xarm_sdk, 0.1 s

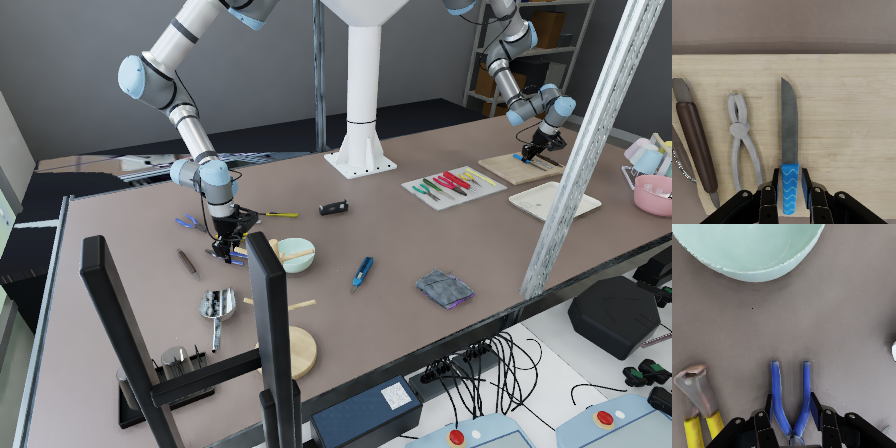R 438 -728 13, 0 0 -100, 69 -72 0, 50. L 376 689 35, -34 3 -94, -8 -100 0, 31. Camera 1445 -870 789, -74 38 -56, 45 89 0
right.set_servo_cartesian([438.0, -728.2, 12.5, 180.0, -0.3, 43.6])
right.set_gripper_position(481)
left.set_servo_cartesian([375.6, 688.8, 34.8, -179.9, 19.7, -4.6])
left.set_gripper_position(297)

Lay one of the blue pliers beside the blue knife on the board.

right.set_servo_cartesian([438.4, -727.4, 18.9, 179.9, -0.2, 43.5])
right.set_gripper_position(89)
left.set_servo_cartesian([374.4, 690.6, 41.1, -179.9, 19.8, -4.6])
left.set_gripper_position(299)
